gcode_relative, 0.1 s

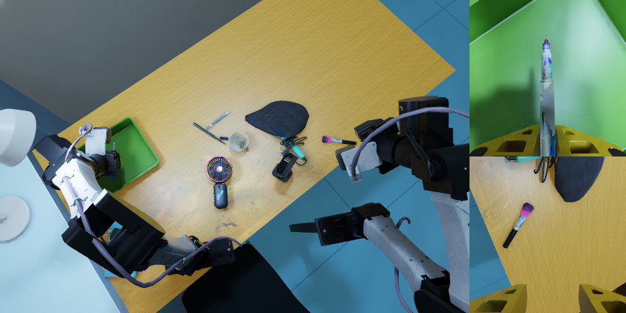R 195 -216 243, 47 8 -88, 83 29 47, 32. L 319 436 66, 39 -8 -92, -14 -99 3, 7. Camera 48 107 868, 25 -4 -97, -18 -98 -1

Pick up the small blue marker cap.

T1 G91 G1 X-8.1 Y-6.1 Z1.3 A-0.7 B0.6 C-1.2 S31.5
T2 G91 G1 X1.1 Y1.5 Z-4.3 A0.2 B-0.3 C0.2 S0.0
